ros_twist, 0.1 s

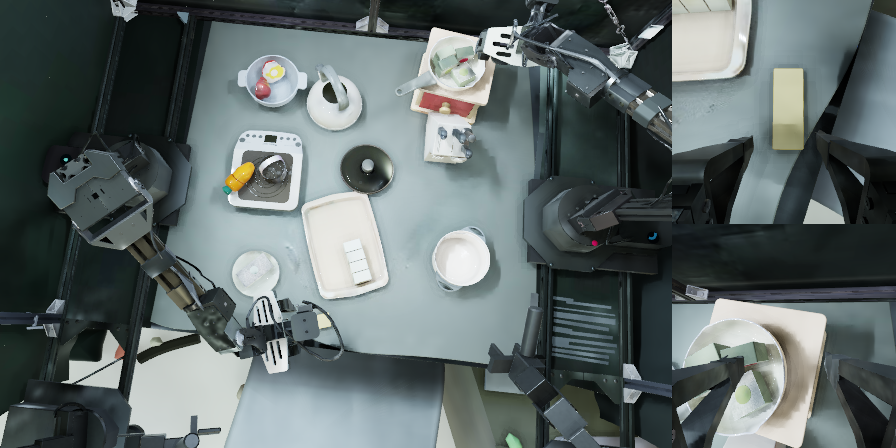R 303 -245 175, 51 23 -83, 7 -97 -23, 62. L -274 97 26, 16 -44 -89, -95 -31 -1, 54. Camera -262 24 1056, 20 1 -98, 10 -99 1

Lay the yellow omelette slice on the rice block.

right_twist: {linear: {x: 0.000, y: 0.000, z: 0.000}, angular: {x: 0.00, y: 0.00, z: 0.00}}
right_gripper: {position: 0.062}
left_twist: {linear: {x: 0.004, y: -0.016, z: -0.016}, angular: {x: 0.00, y: 0.00, z: 0.00}}
left_gripper: {position: 0.054}
